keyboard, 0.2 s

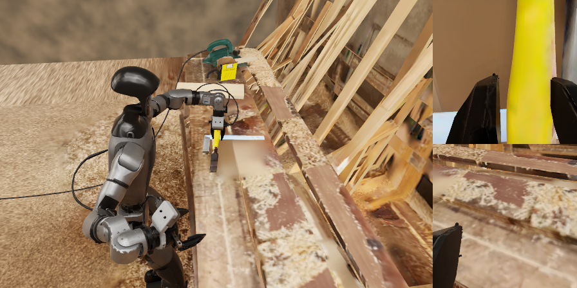R -58 619 499, 80 24 56, 56 7 -83, 80. L 6 796 1121, -3 96 -27, -100 -2 4, 31. Camera 829, 0 59 80, 100 0 0

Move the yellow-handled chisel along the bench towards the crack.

L> r12 s1 x30
